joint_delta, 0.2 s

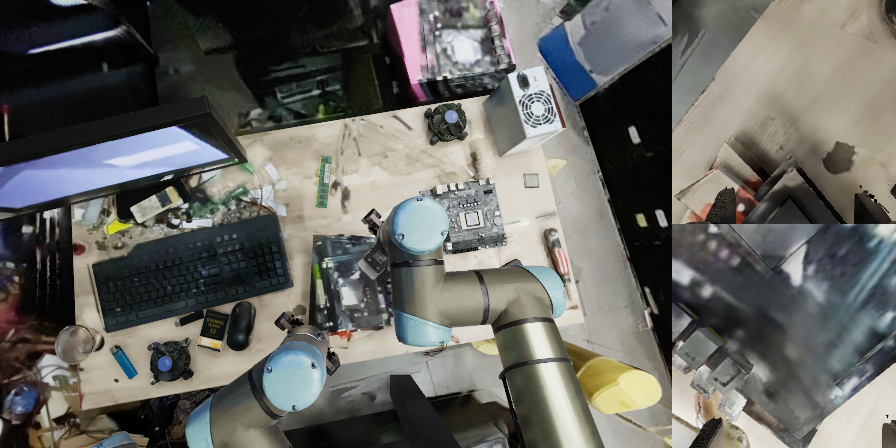R joints 94 -73 100 -116 -91 50, 559 -140 126, 0 0 -100, 71 71 0, 82. L joints 36 -89 118 -120 -91 -12, 370 22 128, 0 0 -100, 66 75 0, 64. Camera 505 -29 907, 12 0 -99, 0 -100 0

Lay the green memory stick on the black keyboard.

R499496497505499500499 L500496496507500500499
